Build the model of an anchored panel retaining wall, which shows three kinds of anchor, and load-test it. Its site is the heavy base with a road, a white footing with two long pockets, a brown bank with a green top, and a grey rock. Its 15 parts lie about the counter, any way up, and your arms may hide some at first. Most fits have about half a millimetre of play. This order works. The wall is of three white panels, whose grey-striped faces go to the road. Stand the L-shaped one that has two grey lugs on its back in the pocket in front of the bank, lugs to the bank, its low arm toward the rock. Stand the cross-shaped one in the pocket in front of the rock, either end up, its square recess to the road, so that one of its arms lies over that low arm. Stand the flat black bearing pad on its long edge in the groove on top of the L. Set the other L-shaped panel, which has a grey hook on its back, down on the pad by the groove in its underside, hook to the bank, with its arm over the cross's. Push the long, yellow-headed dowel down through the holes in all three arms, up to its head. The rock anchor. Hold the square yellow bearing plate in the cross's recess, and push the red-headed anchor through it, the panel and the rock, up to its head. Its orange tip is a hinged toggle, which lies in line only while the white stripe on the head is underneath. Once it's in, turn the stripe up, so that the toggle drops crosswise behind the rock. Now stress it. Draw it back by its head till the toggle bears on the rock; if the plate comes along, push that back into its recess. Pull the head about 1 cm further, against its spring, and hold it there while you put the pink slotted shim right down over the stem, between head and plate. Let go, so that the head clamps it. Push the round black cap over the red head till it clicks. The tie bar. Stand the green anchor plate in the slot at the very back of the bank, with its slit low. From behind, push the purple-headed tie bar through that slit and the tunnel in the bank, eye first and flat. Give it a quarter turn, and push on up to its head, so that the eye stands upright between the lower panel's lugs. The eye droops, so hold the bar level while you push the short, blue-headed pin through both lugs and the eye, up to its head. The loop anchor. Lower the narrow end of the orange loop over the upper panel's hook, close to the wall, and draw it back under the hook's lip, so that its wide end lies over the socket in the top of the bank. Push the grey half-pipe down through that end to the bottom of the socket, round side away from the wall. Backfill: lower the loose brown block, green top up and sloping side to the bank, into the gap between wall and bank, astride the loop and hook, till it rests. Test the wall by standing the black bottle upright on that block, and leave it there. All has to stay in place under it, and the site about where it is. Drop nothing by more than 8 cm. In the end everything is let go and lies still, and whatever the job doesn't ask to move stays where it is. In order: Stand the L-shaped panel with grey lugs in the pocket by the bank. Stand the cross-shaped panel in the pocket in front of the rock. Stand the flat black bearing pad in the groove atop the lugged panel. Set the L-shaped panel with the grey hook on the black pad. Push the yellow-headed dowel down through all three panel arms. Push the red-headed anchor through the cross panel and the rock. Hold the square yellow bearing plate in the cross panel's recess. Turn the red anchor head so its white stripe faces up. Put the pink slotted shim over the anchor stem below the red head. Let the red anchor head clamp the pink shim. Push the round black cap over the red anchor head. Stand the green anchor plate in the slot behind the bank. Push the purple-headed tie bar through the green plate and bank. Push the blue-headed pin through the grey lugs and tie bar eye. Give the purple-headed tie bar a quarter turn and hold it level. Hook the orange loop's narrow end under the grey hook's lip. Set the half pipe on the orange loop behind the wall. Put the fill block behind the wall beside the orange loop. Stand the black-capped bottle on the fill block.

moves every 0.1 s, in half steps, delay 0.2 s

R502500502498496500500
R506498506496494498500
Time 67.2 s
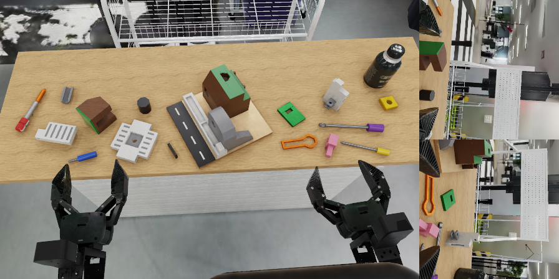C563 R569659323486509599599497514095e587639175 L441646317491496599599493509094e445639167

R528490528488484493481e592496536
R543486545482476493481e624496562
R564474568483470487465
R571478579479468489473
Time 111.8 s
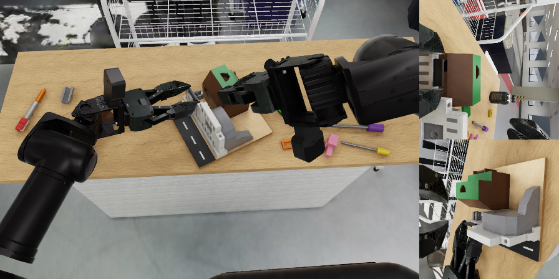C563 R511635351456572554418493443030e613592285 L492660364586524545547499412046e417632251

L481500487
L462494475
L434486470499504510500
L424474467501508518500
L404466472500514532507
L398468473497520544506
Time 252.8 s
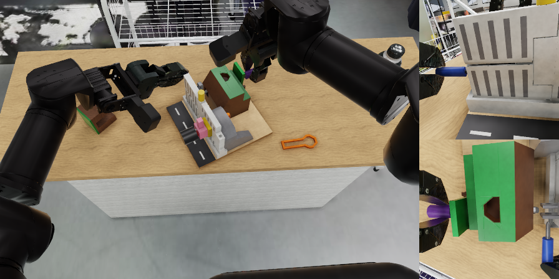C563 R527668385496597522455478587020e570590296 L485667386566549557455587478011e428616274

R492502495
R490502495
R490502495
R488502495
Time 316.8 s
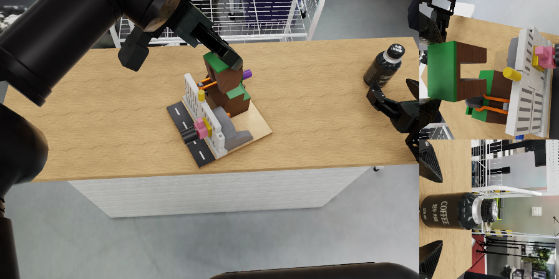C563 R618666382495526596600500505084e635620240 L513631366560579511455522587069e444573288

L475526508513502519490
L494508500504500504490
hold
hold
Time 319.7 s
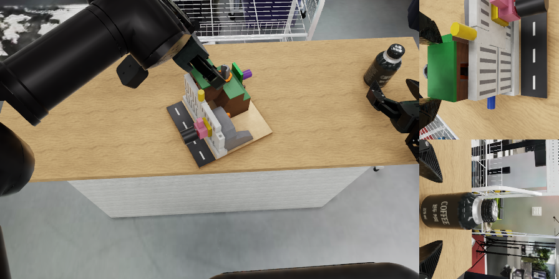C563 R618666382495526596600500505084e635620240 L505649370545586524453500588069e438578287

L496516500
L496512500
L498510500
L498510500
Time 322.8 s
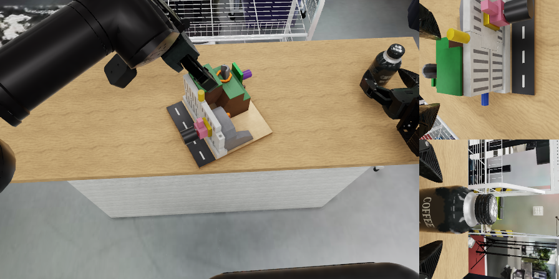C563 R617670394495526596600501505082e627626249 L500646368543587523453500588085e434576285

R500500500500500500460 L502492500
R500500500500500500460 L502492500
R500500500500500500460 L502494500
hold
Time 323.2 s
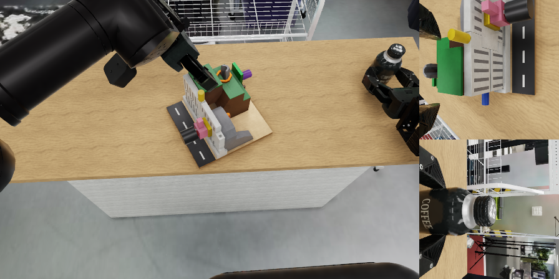C563 R617669394495526597600501505063e627626249 L500645368543587523453500588085e433576285

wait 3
R500476500 L496492500506500496500
R500452500 L490486499511498493500
R468428496502488500490 L480478495513496491500
R438416494504478500490 L481470491515496489500
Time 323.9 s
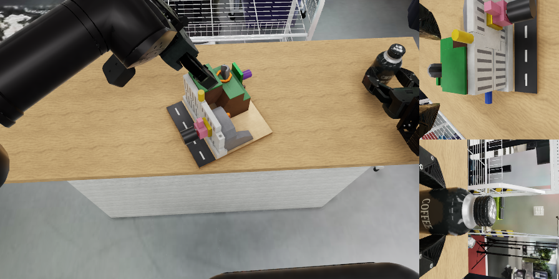C563 R617668393495527596600501505063e628624249 L500643368545585526453498588085e431576284

R409422488504474500490 L474458492519494487500
R393428483504474500490 L471454490519494487500
R383432482504474502490 L465448490521494487500
R381438480504474502490 L463442490523494487500
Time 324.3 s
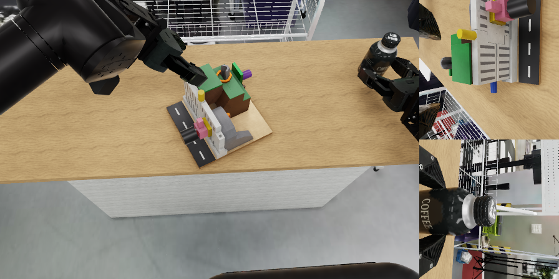C563 R604656390482528594598501518063e633619247 L494635367550578538448492585085e418578277

R381442480504474500490e494504506 L463442488521494485500
R381442480504476500490e489510511 L465444488521494485500
R381440480506478502490 L466452492521494487500
R381444480506476502490 L471456490519496487500
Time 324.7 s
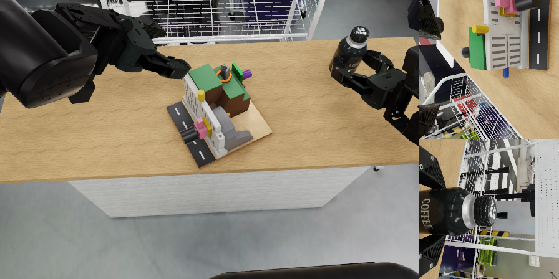C563 R580648385465528590593501536063e634617248 L486623366555565553442484580085e405579266

R379450480504476502490 L478468493517496489500
R379450478504476502490 L484478495515494491500
R377450478504476500490 L496494494506498494500
R379454478504476500490 L498502496
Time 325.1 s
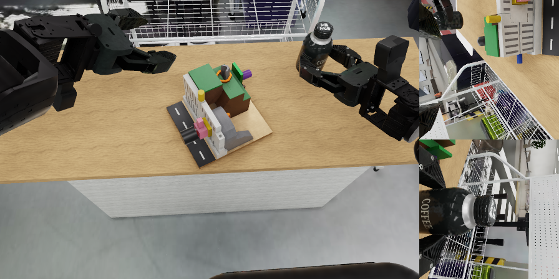C563 R556640381451527583586502551063e630619253 L480614365557552563438478575085e397581256

R377454478504476502490e457520539
R379458478504476502490e451520541
R377460478504476502490
R381462478504476502490
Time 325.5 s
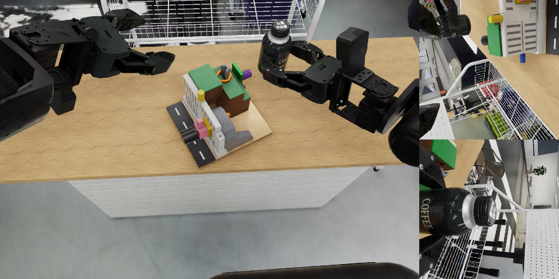C563 R531634375437527573576501565063e623622261 L479613364558550564437478574085e396582254

R383474478504474502490
R387480480504474502490
R411500484502476502490
R437512490502478500490
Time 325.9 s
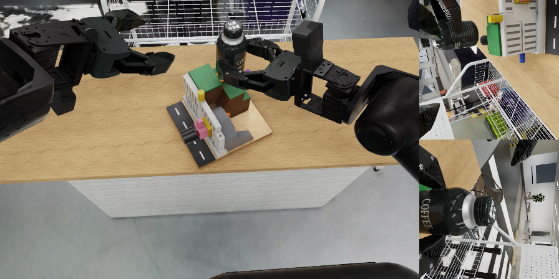C563 R506630370425526561563501578063e613624269 L479613364558550564437478574085e396582254

R474510500502490500490
R492492503e488508501
R500486504
R498486502
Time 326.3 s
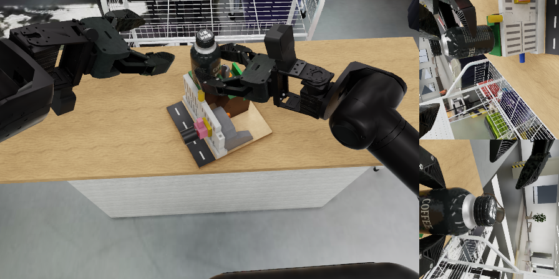C563 R495634368418526551553501585063e606624273 L479613364558550564437478574085e396582254

R498486502
R498486502
R498486502
R498492502
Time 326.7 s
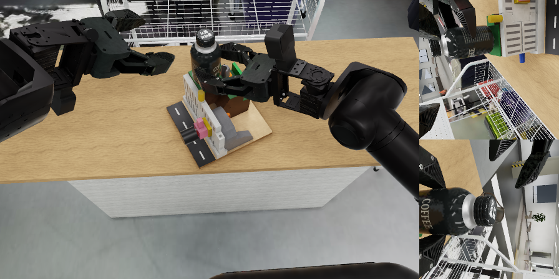C563 R495633368418526551554501584063e606625273 L479613364558550564437478574085e396582254

R500494500
hold
hold
hold
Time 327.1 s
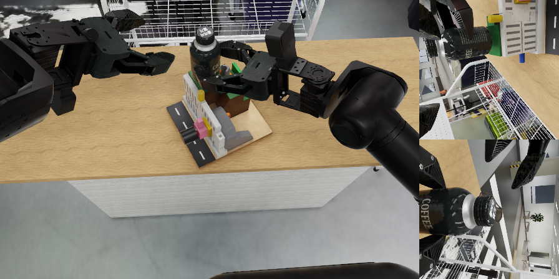C563 R495632368418525552553501585063e605625273 L479613364558550564437478574085e396582254

hold
R502508500
R500514500
R500518500
R500520498
R498518498
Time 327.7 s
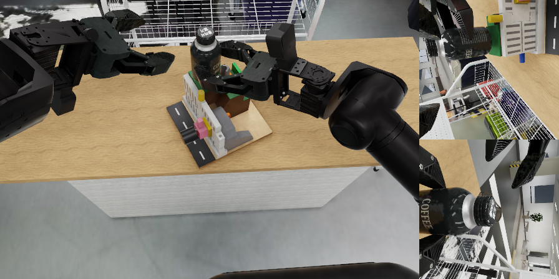C563 R495633368418525552554500584063e606625273 L479613364558550564437478574085e396582254

R498514498
R498510498
R498510498
R498512498
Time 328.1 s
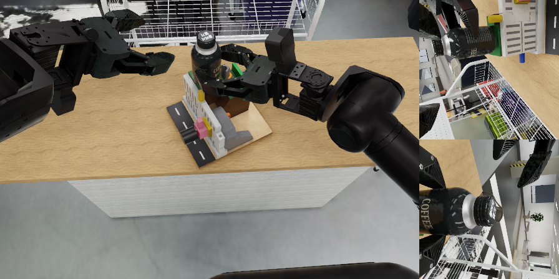C563 R495635368418525552554500584063e606626272 L479613364558550564437478574085e396582254

R496512498
R496508498
R498506498
R498506498
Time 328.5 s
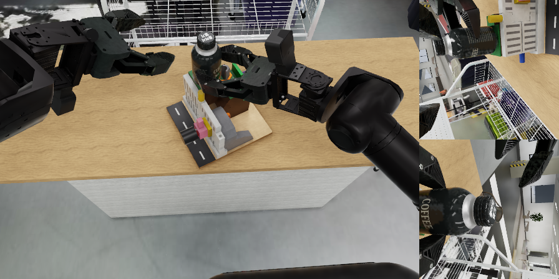C563 R495636368418524552554500584063e605626272 L479613364558550564437478574085e396582254

R498508496
R498506498
R498506498
R498506498
R498506498
R500500500
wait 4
R500500500500500500518
R500500500500500500518
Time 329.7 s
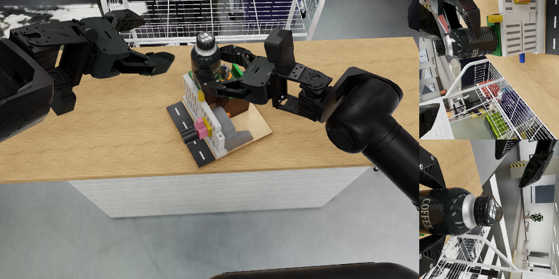C563 R495636368418525552553501584063e605626272 L479613364558550564437478574085e396582254

R500500500500500500516
R502498502502500500508
hold
hold
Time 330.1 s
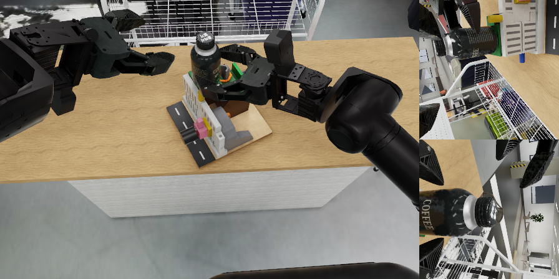C563 R495636368418525551553501585079e605626272 L479613364558550564437478574085e396582254

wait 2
R519496489
R536490478
R550482471
R557478464
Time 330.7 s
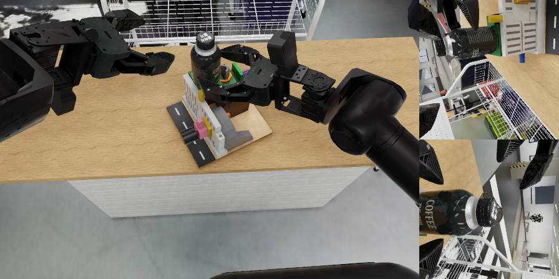C563 R497636367418525551553500585080e608626271 L479613364558550564437478574085e396582254

R542486473
R544466471498504496500
R557444460495506492500
R556414468499506490500
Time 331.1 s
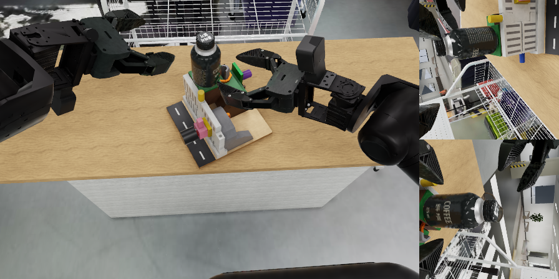C563 R508633361418526552554501584080e617623265 L479613364558550564437478574085e396582254

R540408475499506488500
R525416486499506488500
R516428493499506488500e490472531
R506460496500504494500e489490519
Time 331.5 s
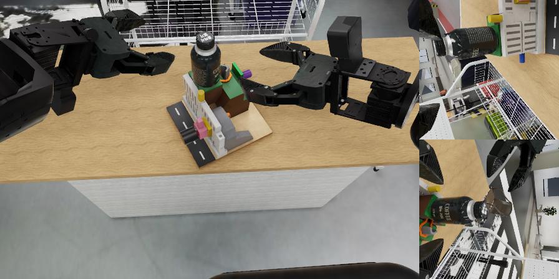C563 R518619354423535554558500582080e625615264 L479613364558550564437478574085e396582254

R498478500
hold
hold
hold
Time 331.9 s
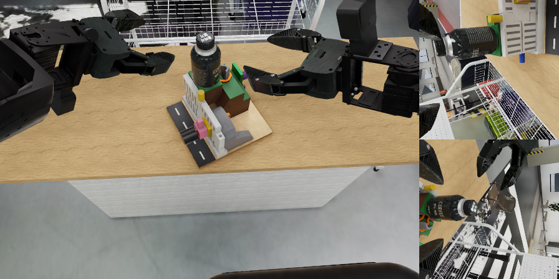C563 R519612354426538556560498580080e624612268 L479613364558550564437478574085e396582254

hold
hold
hold
hold
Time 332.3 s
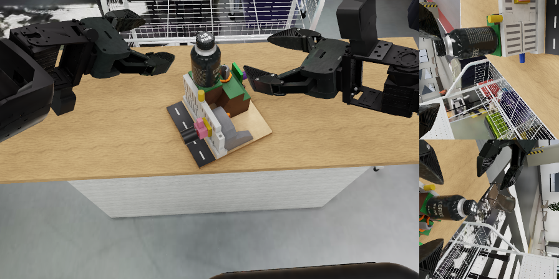C563 R519612354426537556560498580080e624612268 L479613364558550564437478574085e396582254

hold
hold
hold
hold
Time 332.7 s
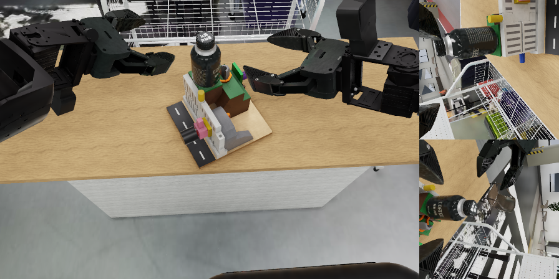C563 R519612354426537556560498580080e624612268 L479613364558550564437478574085e396582254

hold
hold
hold
hold
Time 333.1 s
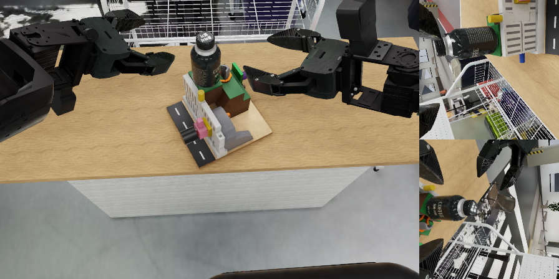C563 R519612354426537556560498580080e624612268 L479613364558550564437478574085e396582254

done
